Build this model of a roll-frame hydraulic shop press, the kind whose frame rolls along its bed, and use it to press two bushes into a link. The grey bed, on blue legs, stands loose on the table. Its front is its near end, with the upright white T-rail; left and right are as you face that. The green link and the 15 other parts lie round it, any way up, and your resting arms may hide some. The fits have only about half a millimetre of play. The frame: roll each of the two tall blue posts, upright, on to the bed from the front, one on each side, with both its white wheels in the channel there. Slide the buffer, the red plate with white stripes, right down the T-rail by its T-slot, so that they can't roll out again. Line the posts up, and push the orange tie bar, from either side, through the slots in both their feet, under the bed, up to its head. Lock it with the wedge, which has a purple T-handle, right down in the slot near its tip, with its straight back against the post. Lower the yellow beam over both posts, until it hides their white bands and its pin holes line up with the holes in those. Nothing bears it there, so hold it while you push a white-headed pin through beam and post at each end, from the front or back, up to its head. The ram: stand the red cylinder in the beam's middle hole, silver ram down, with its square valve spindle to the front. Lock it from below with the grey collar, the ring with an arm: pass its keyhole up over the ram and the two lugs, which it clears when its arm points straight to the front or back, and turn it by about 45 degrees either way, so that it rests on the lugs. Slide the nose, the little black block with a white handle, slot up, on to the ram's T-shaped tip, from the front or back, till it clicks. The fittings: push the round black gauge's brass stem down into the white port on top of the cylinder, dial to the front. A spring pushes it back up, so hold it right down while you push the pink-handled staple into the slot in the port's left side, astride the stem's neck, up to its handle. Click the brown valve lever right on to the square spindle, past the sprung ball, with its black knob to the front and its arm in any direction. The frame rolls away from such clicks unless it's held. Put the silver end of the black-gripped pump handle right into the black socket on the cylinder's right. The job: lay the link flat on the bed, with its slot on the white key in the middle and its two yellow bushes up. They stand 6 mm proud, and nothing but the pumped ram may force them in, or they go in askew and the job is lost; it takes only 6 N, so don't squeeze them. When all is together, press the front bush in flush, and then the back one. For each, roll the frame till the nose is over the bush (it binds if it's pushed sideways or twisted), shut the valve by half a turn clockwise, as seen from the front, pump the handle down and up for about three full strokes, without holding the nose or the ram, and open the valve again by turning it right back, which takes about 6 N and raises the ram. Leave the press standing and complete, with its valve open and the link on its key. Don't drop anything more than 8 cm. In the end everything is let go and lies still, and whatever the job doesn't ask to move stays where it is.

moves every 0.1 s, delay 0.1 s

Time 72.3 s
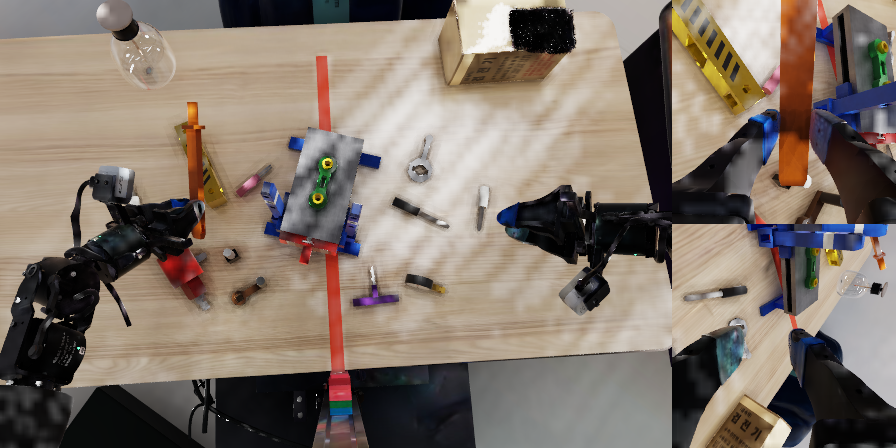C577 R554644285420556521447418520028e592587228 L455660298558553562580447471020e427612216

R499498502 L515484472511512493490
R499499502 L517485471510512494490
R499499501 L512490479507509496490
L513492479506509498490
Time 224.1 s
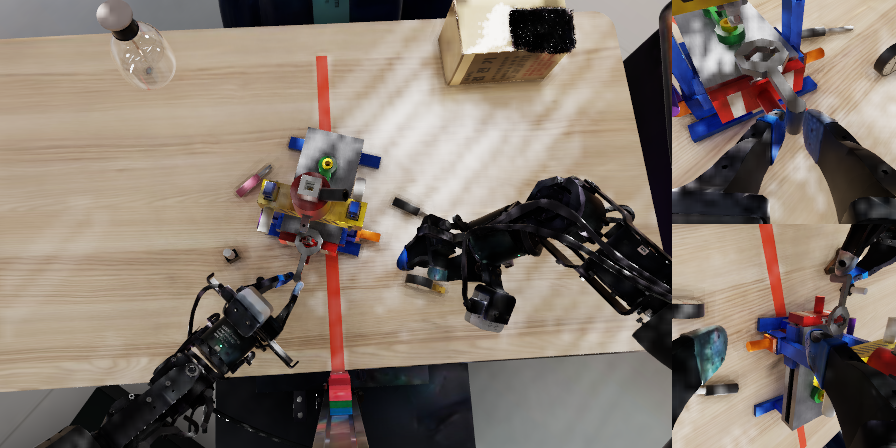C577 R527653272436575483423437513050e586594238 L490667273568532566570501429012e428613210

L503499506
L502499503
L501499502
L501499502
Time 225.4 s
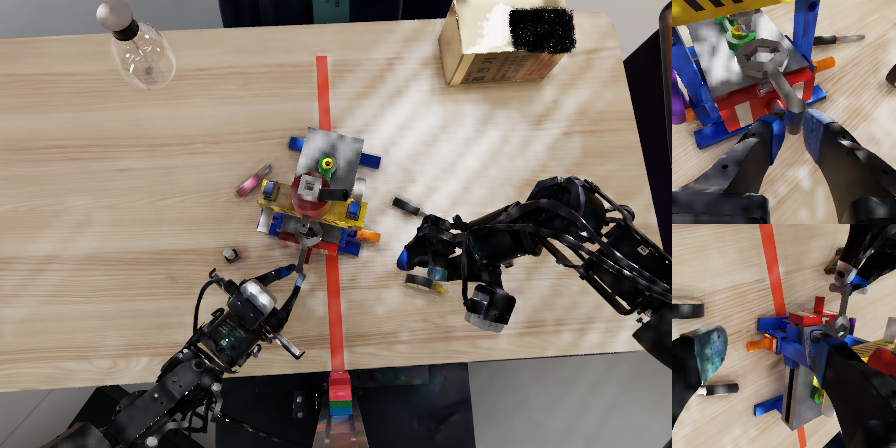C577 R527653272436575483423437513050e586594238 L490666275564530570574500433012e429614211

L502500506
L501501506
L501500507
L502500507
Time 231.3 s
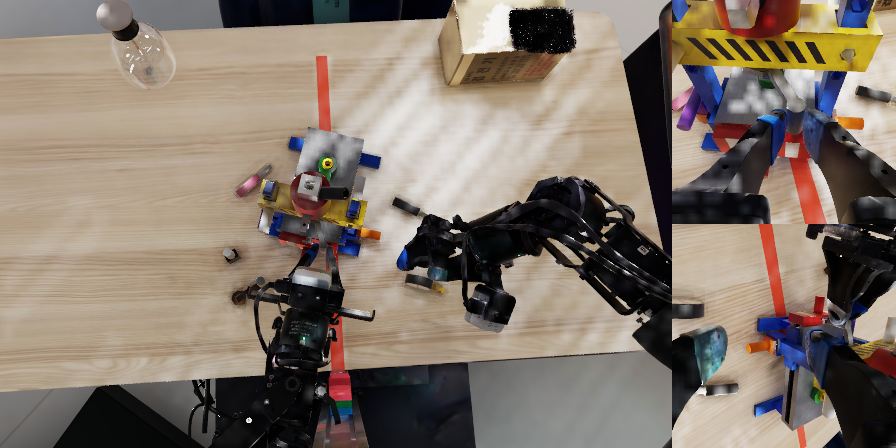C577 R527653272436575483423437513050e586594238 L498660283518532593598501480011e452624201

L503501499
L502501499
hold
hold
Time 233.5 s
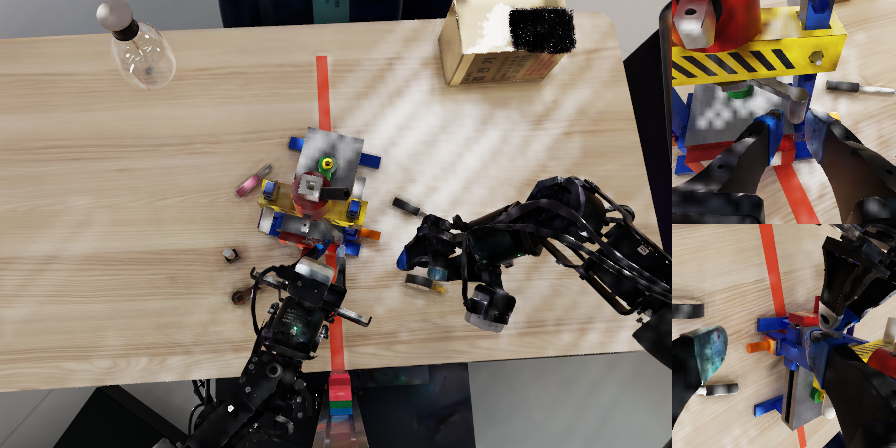C577 R527653272436575483423437513050e586594238 L503660284538533586592499460015e448624204

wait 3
L499500501500500501506
L499500501500499501506
hold
hold
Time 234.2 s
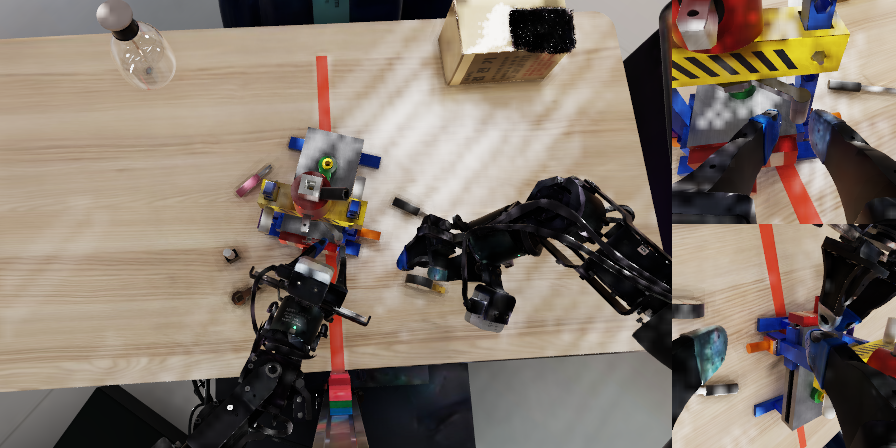C577 R527653272436575483423437513050e586594238 L502660284538533587592500460020e448624204

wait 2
L502501501
L505502503500500499500
L505501503
L505500504
L506500504
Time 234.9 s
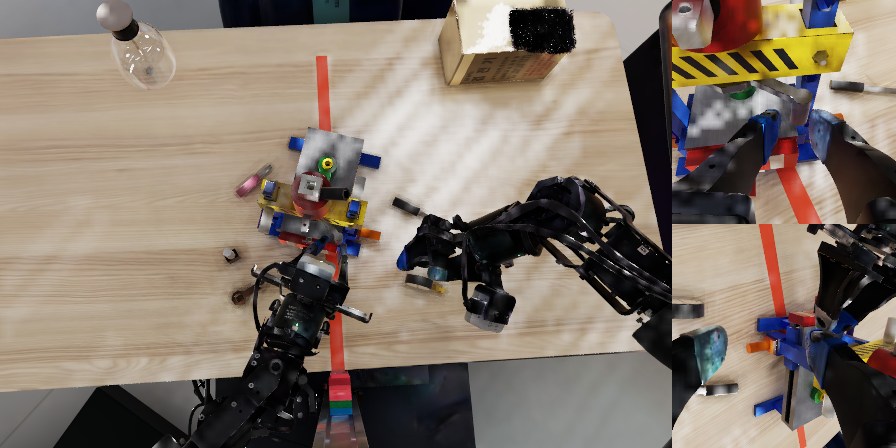C577 R527653272436575483423437513050e586594238 L503661285537533587592501461020e449624205

L505500504
L503499502
L502499500
L502499500500501499480
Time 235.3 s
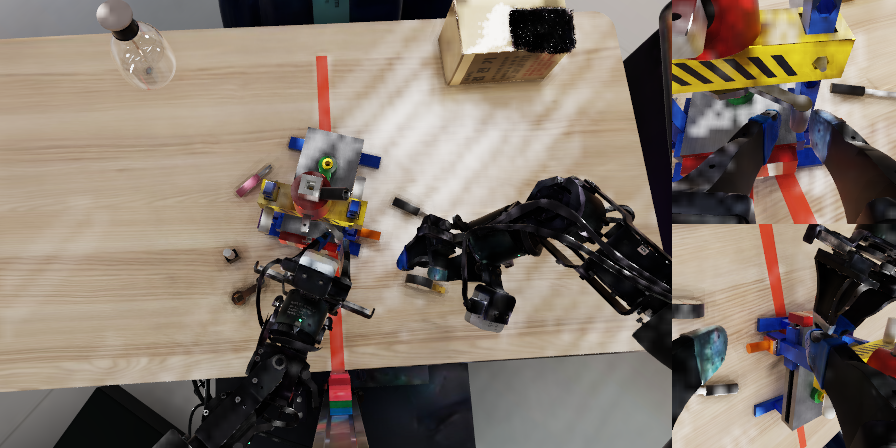C577 R527653272436575483423437513050e586594238 L503661286537533587592500461020e450625205

L502499500500501499480
L501499500500500499489
L500499501500500499489
L501499500500500500489
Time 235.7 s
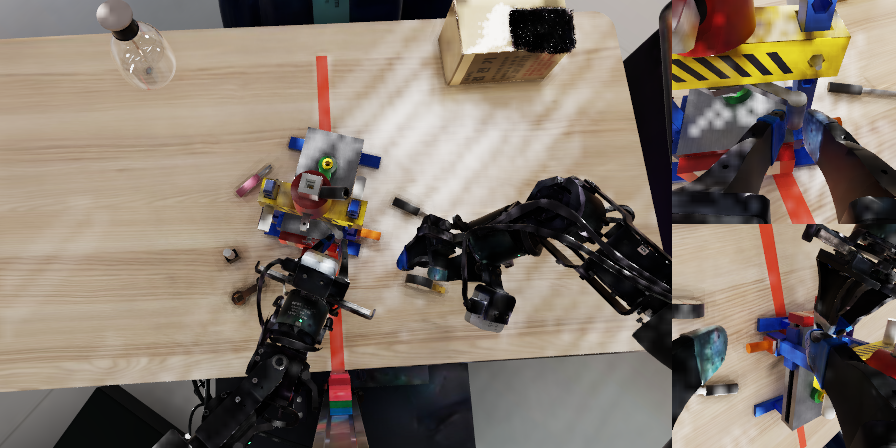C577 R527653272436575483423437513050e586594238 L504661286538533586592500460011e449624206

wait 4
L498500500500503500490
L496499499500505501490
L494499499501507501490
L495498499501507500490
L495499499501507501490
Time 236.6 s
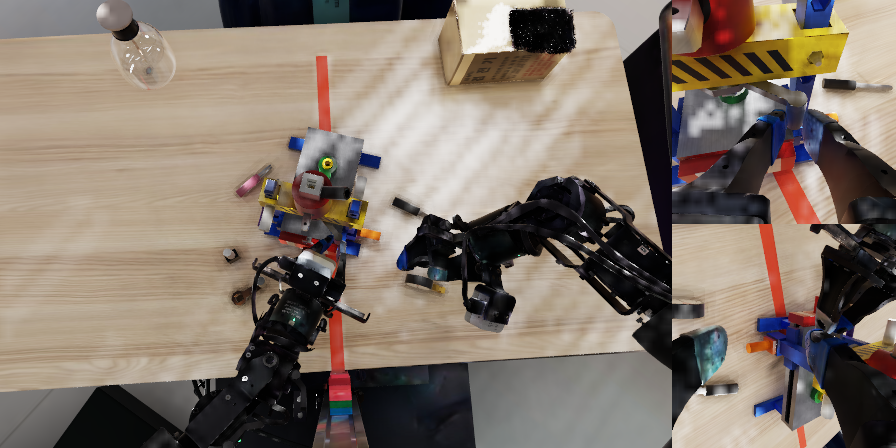C577 R527653272436575483423437513050e586594238 L504661285544534583589499454011e447624206

L495499499501507501490
L496499500501504500490
L497499501
hold
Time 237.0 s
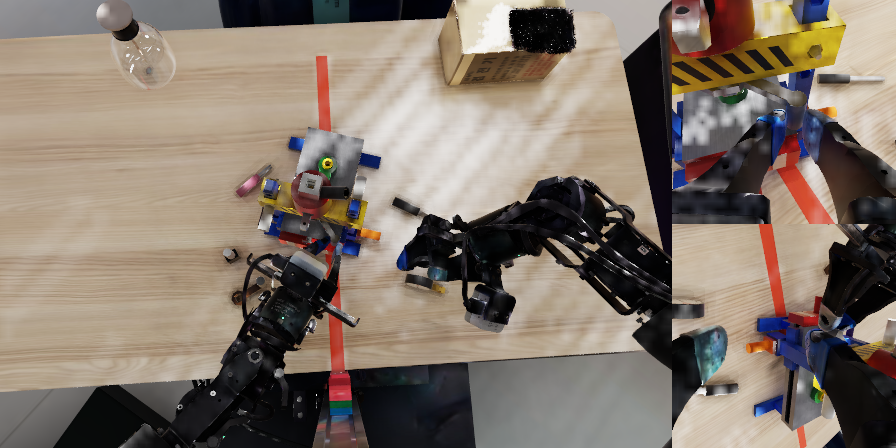C577 R527653272436575483423437513050e586594238 L503661285549534580585500448011e444623207

hold
hold
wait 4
L500499500500500500515
L500499500500500500515
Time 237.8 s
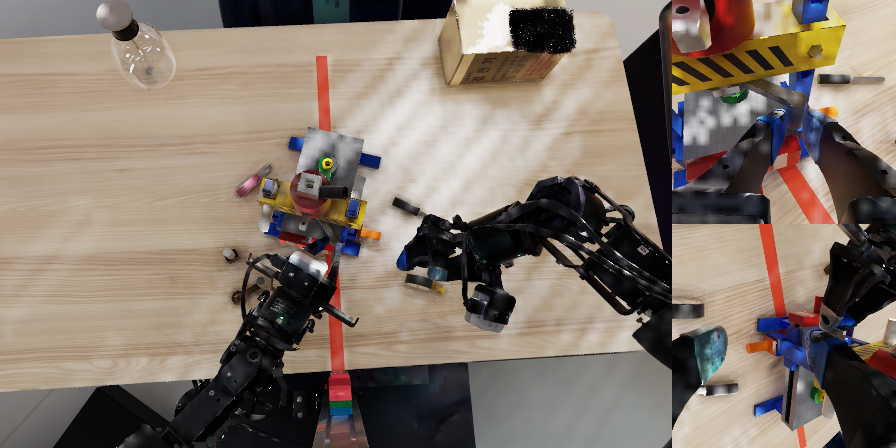C577 R527653272436575483423437513050e586594238 L502661285550533580585500447013e443623207

L500500500500500500512
L500503499
L500503499
L500502499
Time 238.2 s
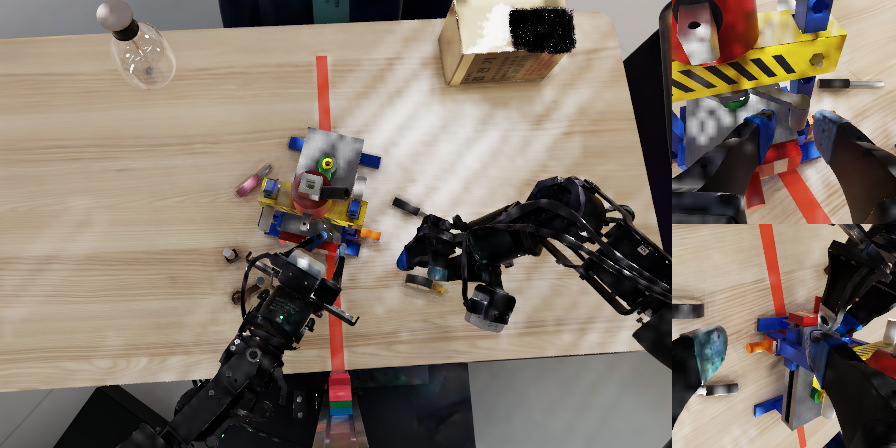C577 R527653272436575483423437513050e586594238 L502660285550532581585500448025e443622207

hold
L493496487
L484491476
L486494478
L481498483495496504500
L476498486493492507500
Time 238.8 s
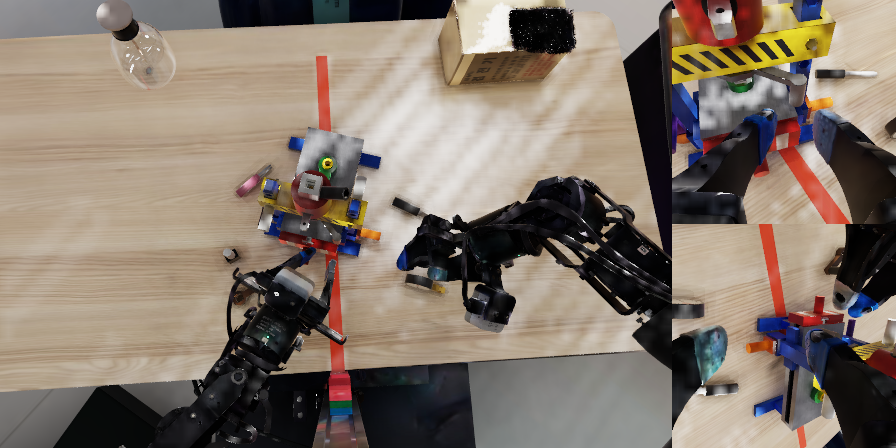C577 R527653272436575483423437513050e586594238 L497658279547535581586501449025e438619202

L473499489490490507500
L474502491487489506500
L476501495486488504500
L478501497486488503500
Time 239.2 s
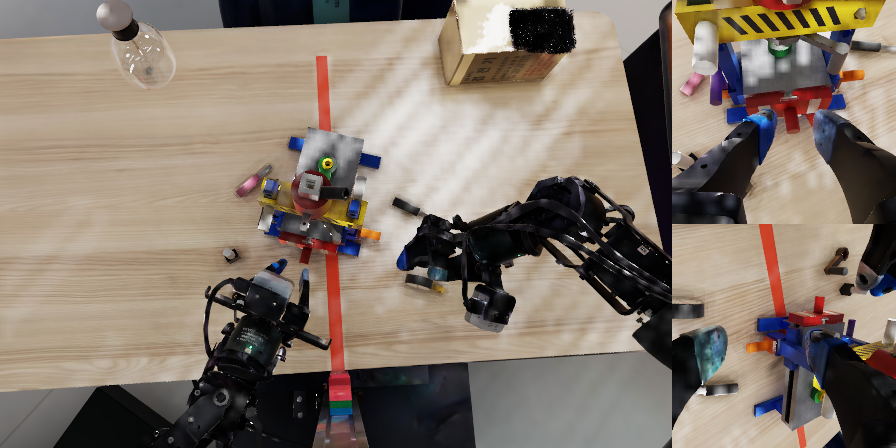C577 R527653272436575483423437513050e586594238 L488658276533550580592502461025e435616198

L480501499485488502500
L481500500485488501500e506503496
L483499502485489499500e509505497
L485499503486489497500
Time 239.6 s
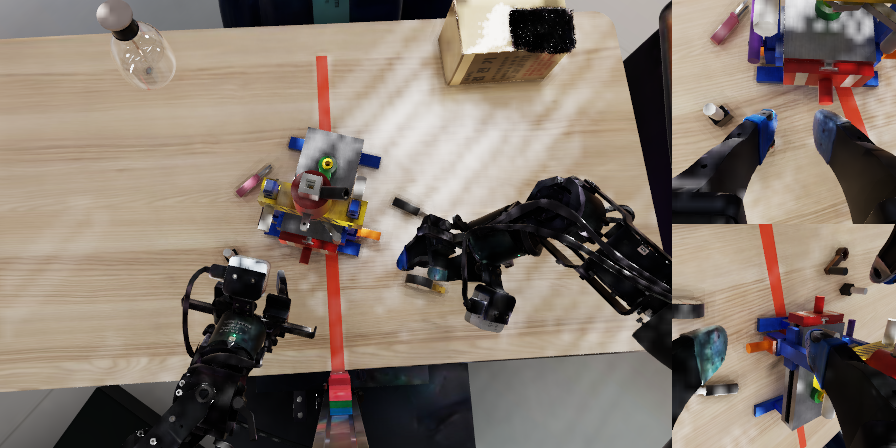C577 R527653272436575483423437513050e586594238 L478659275517569570598497480025e435616198

L487501503485489496500
L486500506485489497500
L487499508485490496500e512510511
L487498509486491495500e514511512
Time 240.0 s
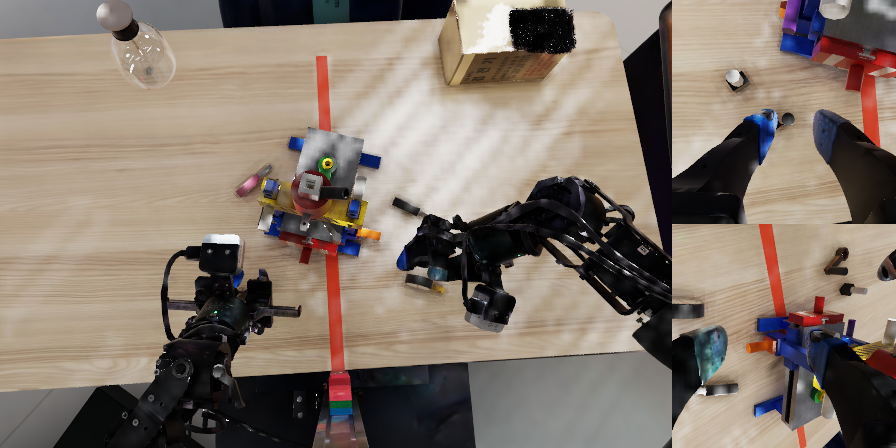C577 R527653272436575483423437513050e586594238 L473661274512582555599490493025e437618201

L488500508486490494500
L489501508485491494500
L489501510485491494500
L488500511485491494500e506505525
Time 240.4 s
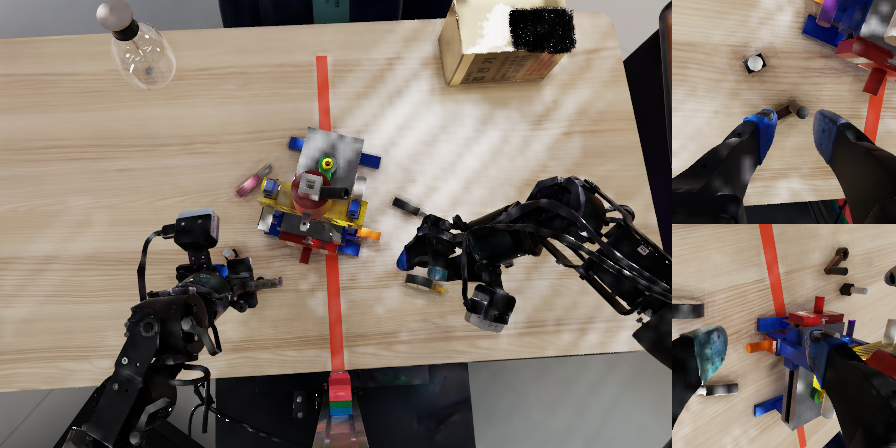C577 R527653272436575483423437513050e586594238 L468662275514592537598482509025e439621207

L489501511485491494500e505503525
L491501511485491493500
L491501511485491492500
L490501512486491492500
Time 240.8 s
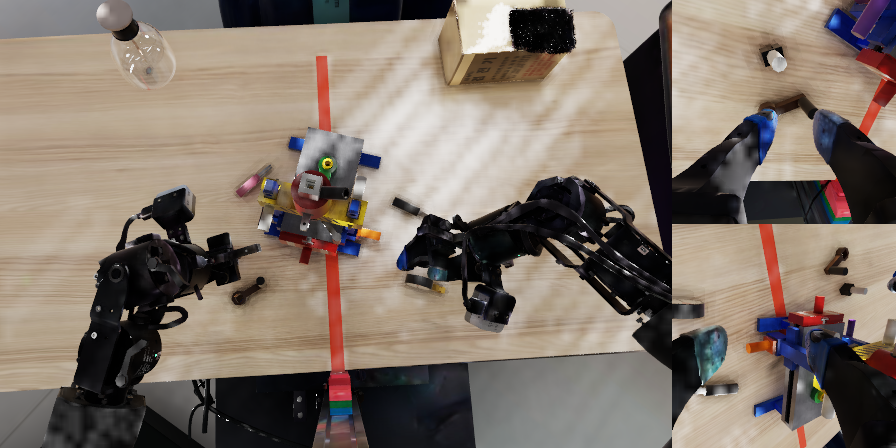C577 R527653272436575483423437513050e586594238 L463663278521597515593476527025e439621218

L491501512487492493500
L493501510488494494500e487487525
L491501508490495496500
L490501508492495497500
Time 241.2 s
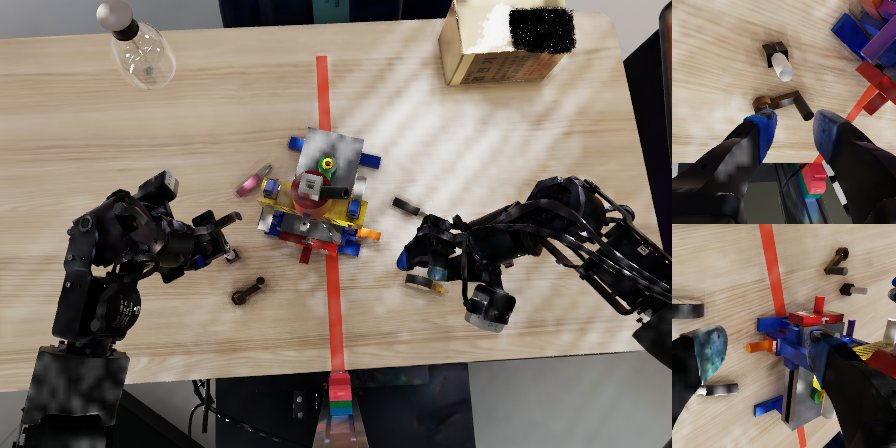C577 R527653272436575483423437513050e586594238 L461664280530595502588472539025e437618226

L493501507492495496500
L493501506492496496500
L493501506493496497500
L495500504496498499500
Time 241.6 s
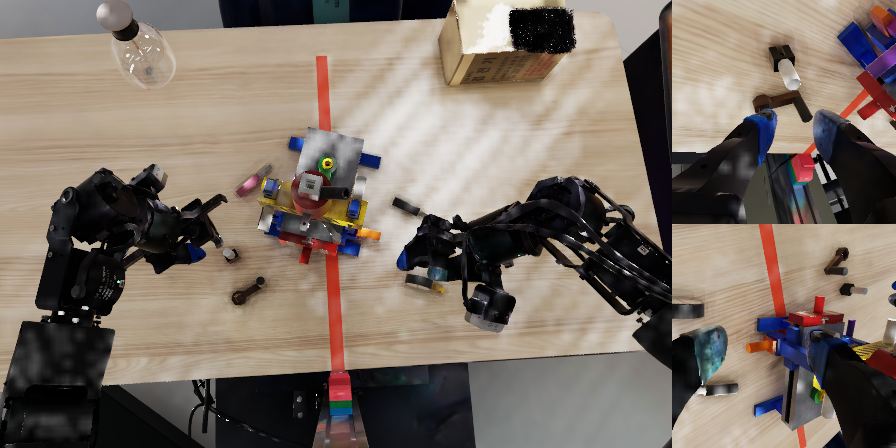C577 R527653272436575483423437513050e586594238 L459665282536593494583471548025e435615232

L498499502
hold
hold
hold
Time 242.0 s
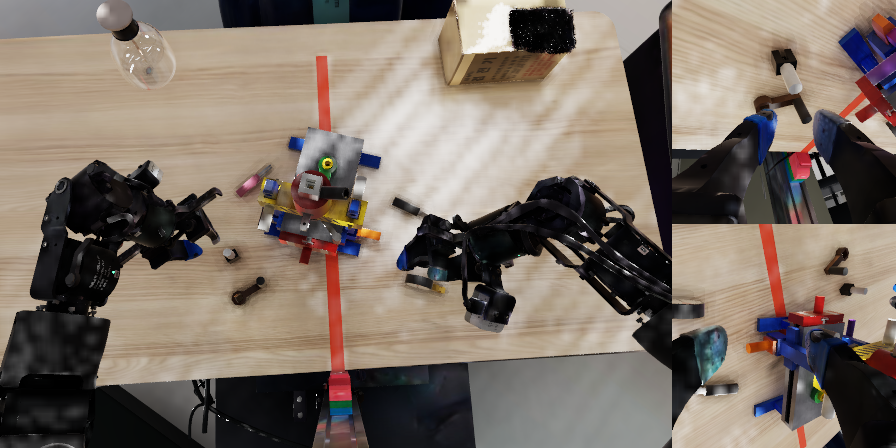C577 R527653272436575483423437513050e586594238 L458665283537593492582471549025e435614234

L504510498500498499500
L507517497499496498500
L509518496498496497500
L509515496499498497500
L508513498e499500500
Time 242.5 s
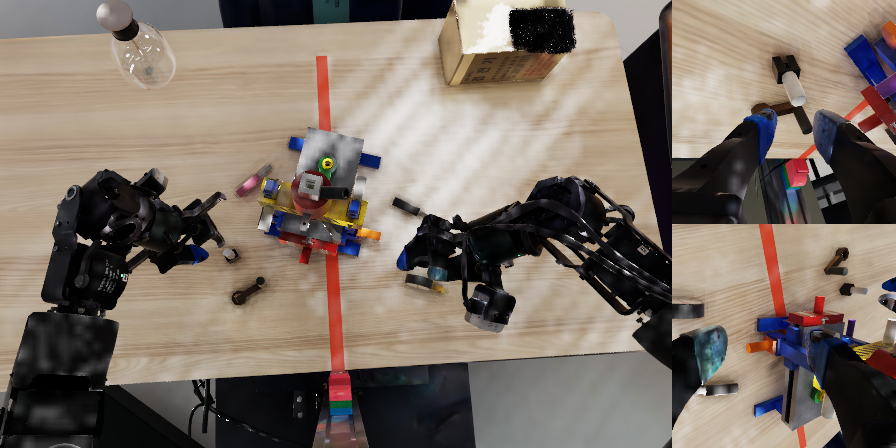C577 R527653272436575483423437513050e586594238 L459670283539592493580471552025e436615233

L507511497499499499500e498498500
L502508497
L500506501
L503506501
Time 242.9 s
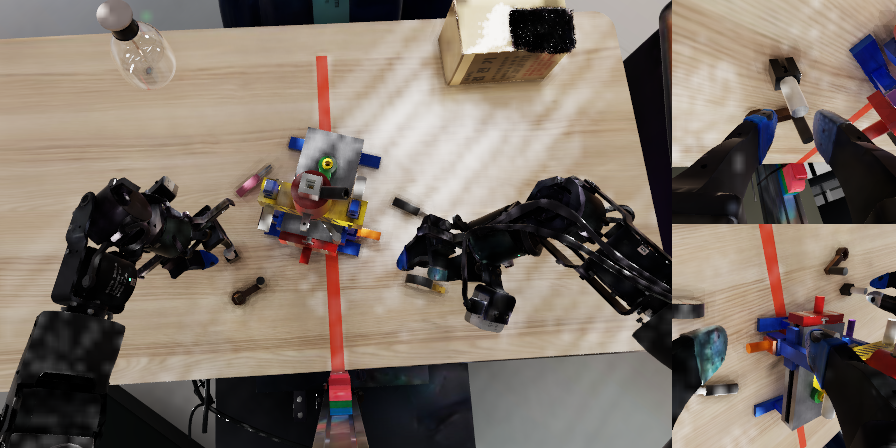C577 R527653272436575483423437513050e586594238 L461674282540591492579470554025e437615233

L505507499
L506508499
L505506499
L504503500
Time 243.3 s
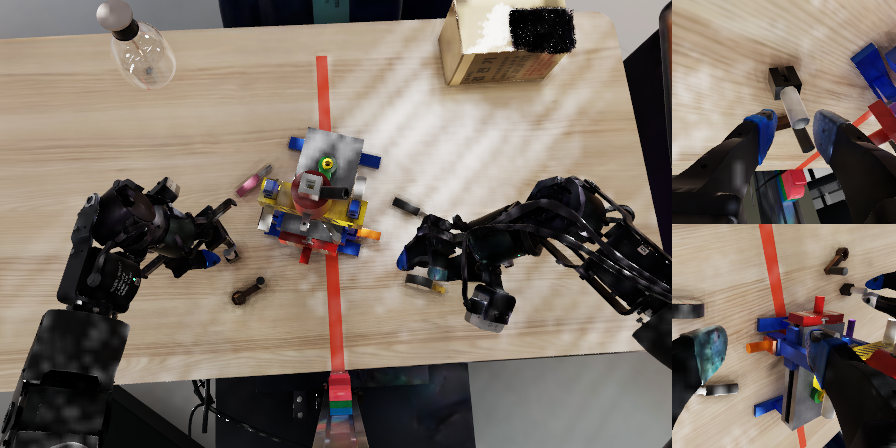C577 R527653272436575483423437513050e586594238 L462676282540591493579470554025e437616233

L503501500
L502501500501500500475
L502501500501500500475
L502501500500500500486
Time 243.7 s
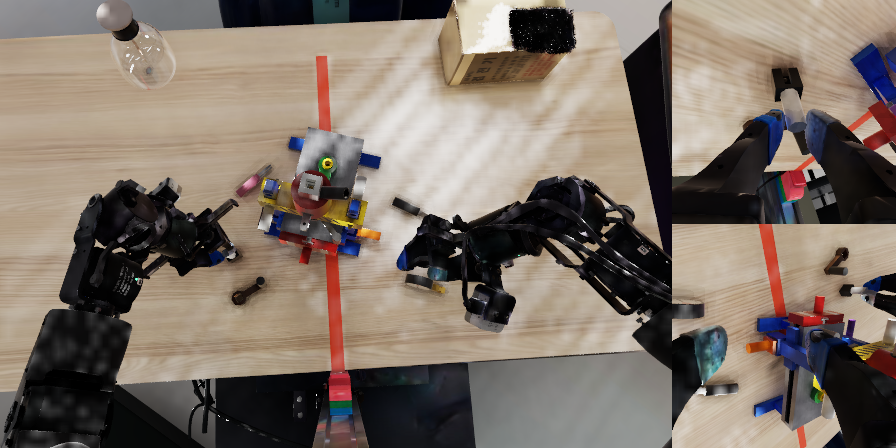C577 R527653272436575483423437513050e586594238 L462676282540591494578469554013e438616233

L501501499500500500489
L502501499500500500489
L501501499500500500489
hold
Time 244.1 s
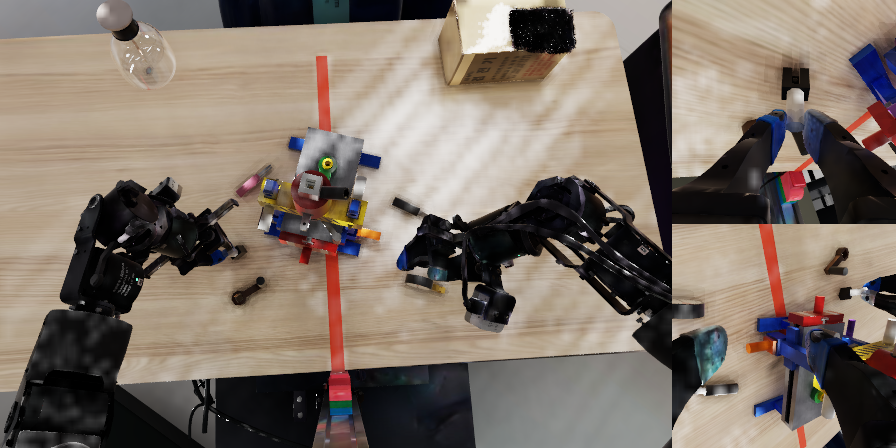C577 R527653272436575483423437513050e586594238 L462676282540591494579469554012e438616233

hold
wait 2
R505493502498508501487 L500486497502501500490
R509487504496516502487 L500471495505503500490
R510491503497511501492 L497476497504503500490
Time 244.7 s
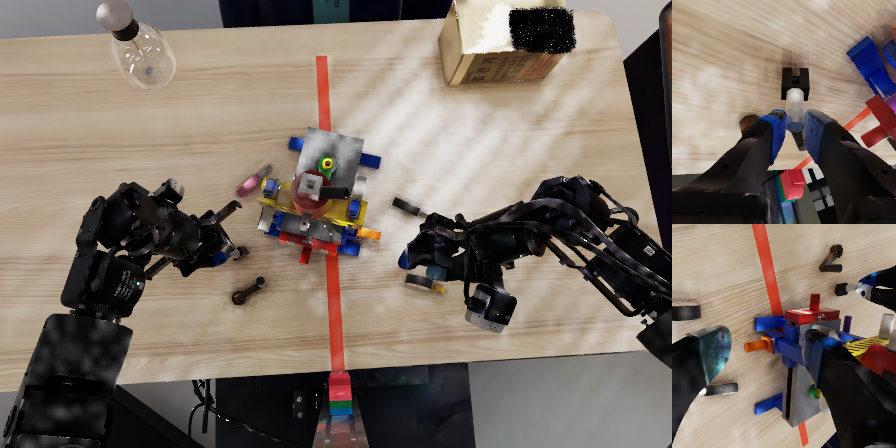C577 R528649273433573488426436523038e587592236 L464672281540591495580468551012e436616231

R508492501496511501500 L496480494509504502490
R507487503495516503500 L499478487514507503490
R508485505494518503500 L503476483518509503490
R507485504493518504500 L504479481518508503490
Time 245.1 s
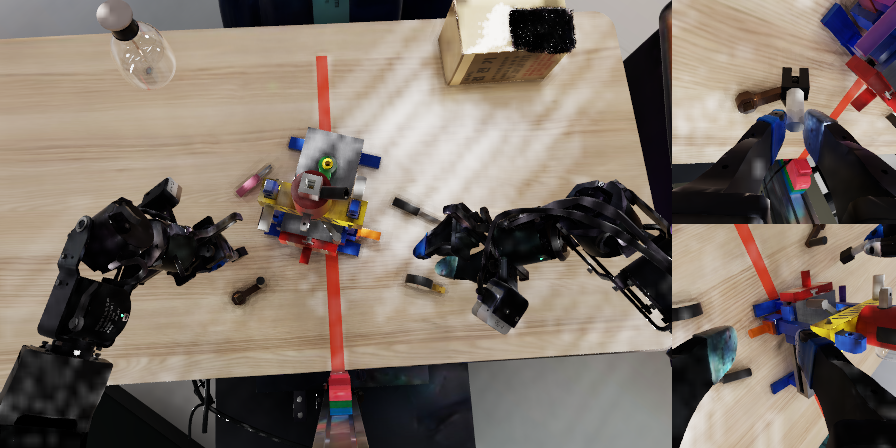C577 R531645274429570496435436541037e590589232 L465663278537592509585462538011e431615222

R503484504493518504500 L508482480518507503490
R502485504493518504500 L510484480518507503490
R498485504492517504500 L512487482518506504490
R497486504491516504500 L513489483518506504490
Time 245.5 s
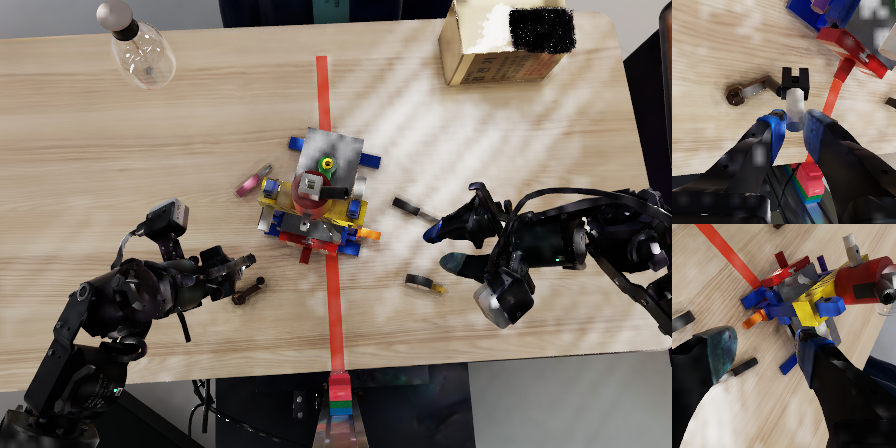C577 R530638276425565508453438563037e592586228 L470657272534589531589459520011e429614208

R494485505491516505500 L515491485518506504490
R492486506491516505500 L515493486518505504490e511500466
R489487505490515504500 L517495489518505504490e516502467
R487487506489514504500 L521498489516504502490
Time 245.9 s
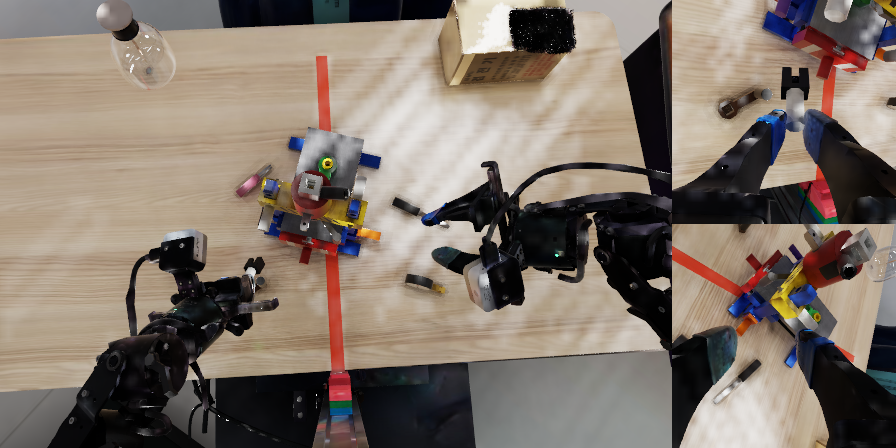C577 R527632279423562517472444578037e593585226 L474654270529581550593464504011e431613198

R484487507489514505500e499499507 L518500494517503503490
R482488508489513506500e499499510 L518502495517504503490
R480491509488512504500 L517504498517504504490
R478491512488512504500 L516507500517503505490e518504486
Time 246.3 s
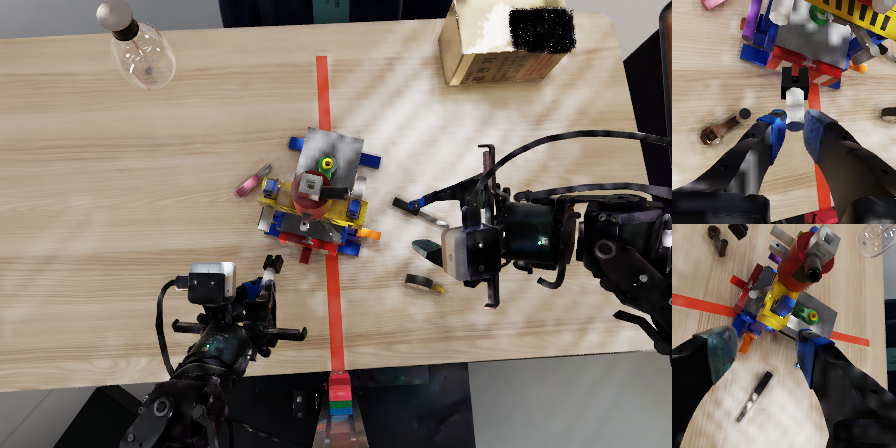C577 R522628282424561523493458591037e592585229 L481653269527567569595471491011e436613190

R475493512487511505500 L515509504517502505490e520507490
R475495513487511504500 L514511506517502505490
R475499514486511503500e488507526 L513513511517502506490
R475501515486510503500e486506528 L512514514517502507490
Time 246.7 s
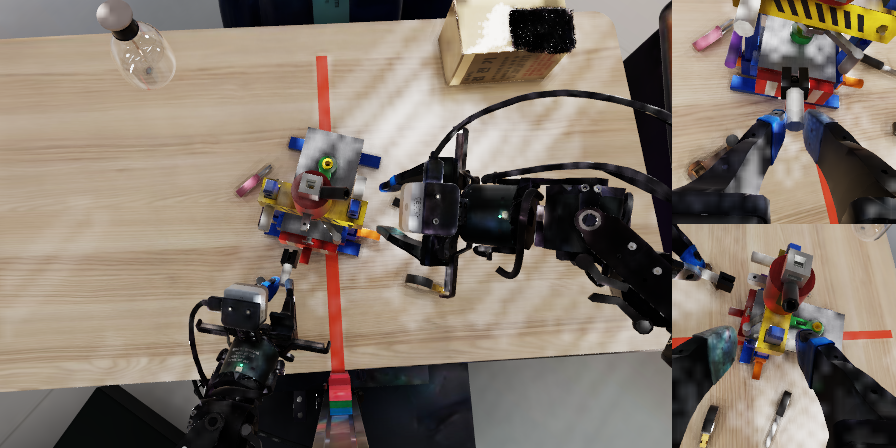C577 R512625286424561523511478597037e589590235 L486656271524550583597483482011e443615187

R486501511492505501500 L507507511511501504490
R487502511493504500500 L505506511509501503490
R488506511490505500500 L504505513511501504490
R486506511491505501500 L505508513509501504490
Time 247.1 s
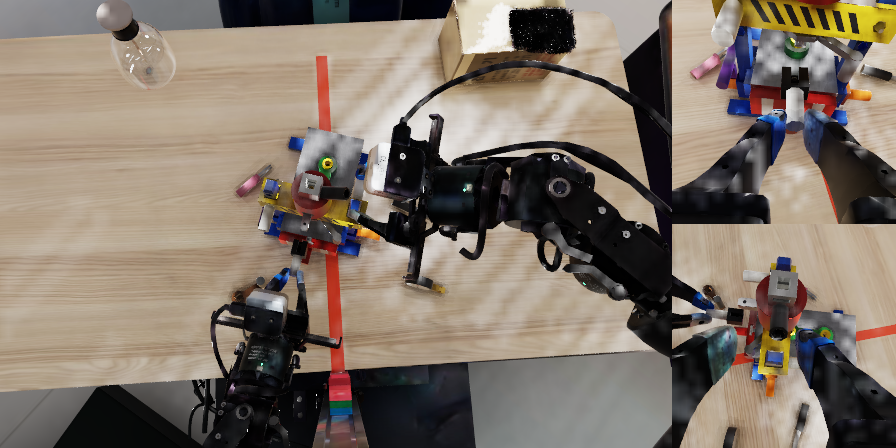C577 R505626290426564521520492598037e584592243 L489660275522537590597494479011e447618189

R490505509494504500500 L504505511507501503490
R495503504497502500500 L503502511505501502490
R498501501 L502501511503500501490
Re501495503 L502499512503500501490
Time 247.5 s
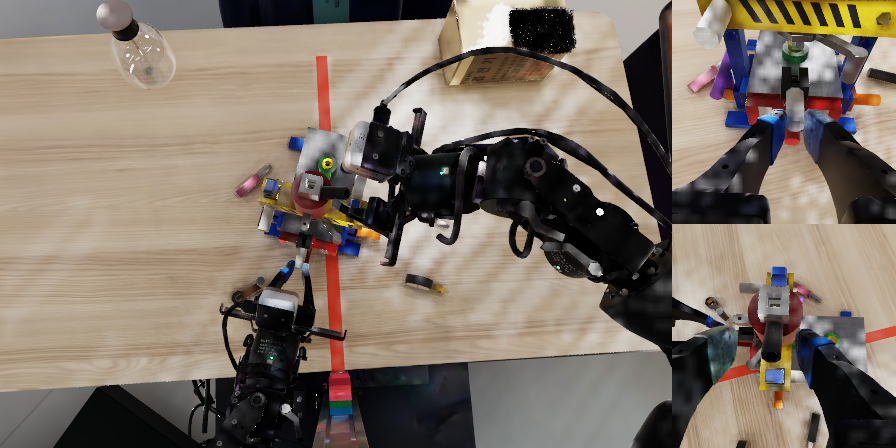C577 R502627292426565519524499597037e581593247 L490662278522531593597499477011e450621192

Re501494503 L501499509
L501498509
R502500502 L502498509
L502498511
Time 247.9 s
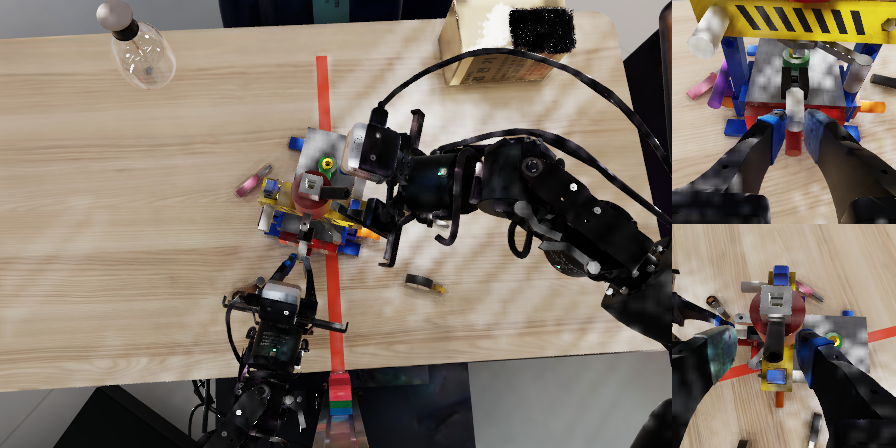C577 R501628292427565519524499597037e581592247 L491662280521529593597500478011e451622194

L501499508
L500499505
L500499503
L499499503
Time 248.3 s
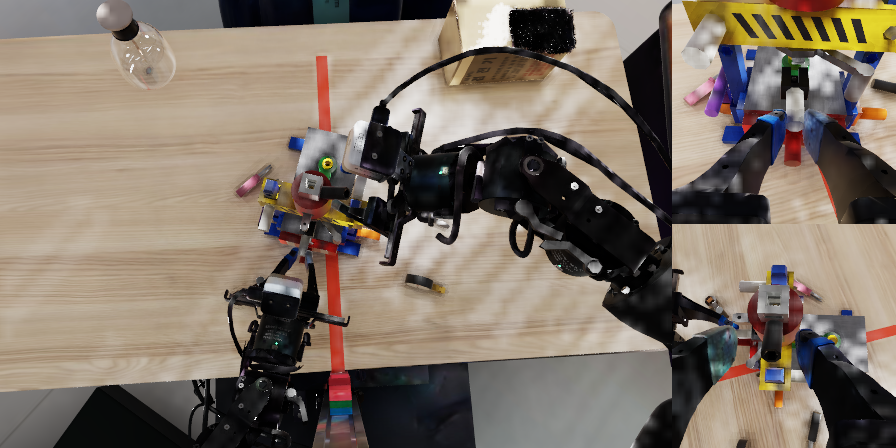C577 R502628292427565519524499597037e581592247 L491662282521529593597500478011e452623195

L499498503
L499498503
L499499502
hold
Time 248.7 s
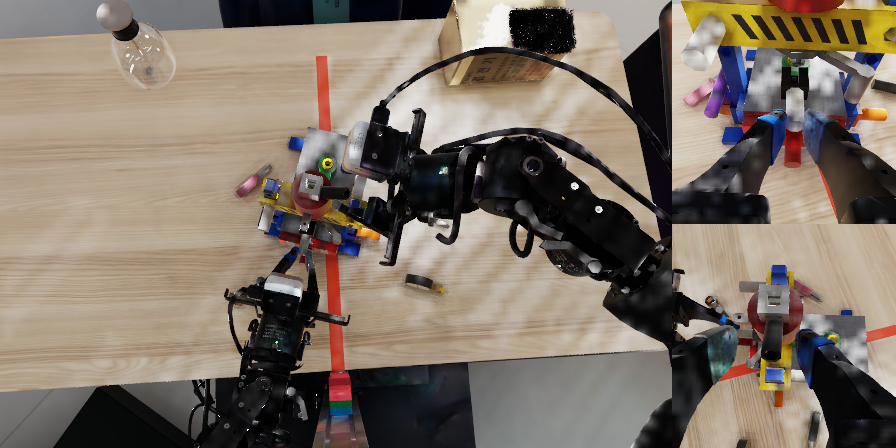C577 R502628292427565519524499597037e581592247 L491662282522529593597500478011e452623195

hold
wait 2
R494506502
R489511504
R487511502
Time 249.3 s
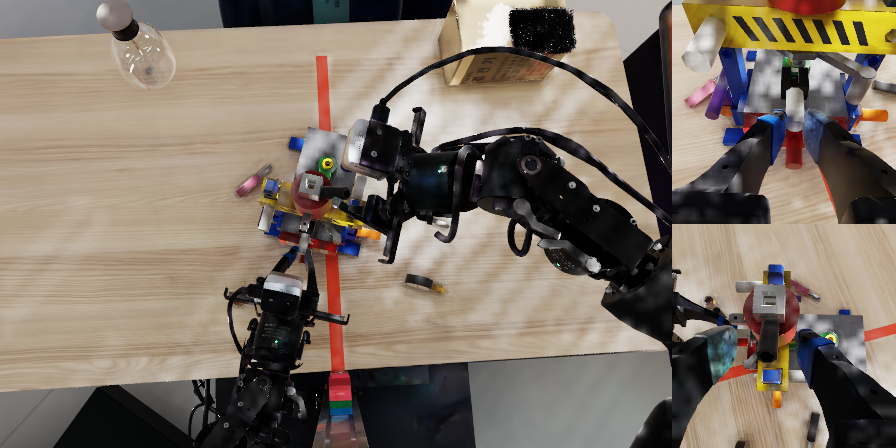C577 R501629294427565520525499597037e580592248 L491662282522529593597500477011e452623196

R488510500
R490509500
R491508500
R493506500
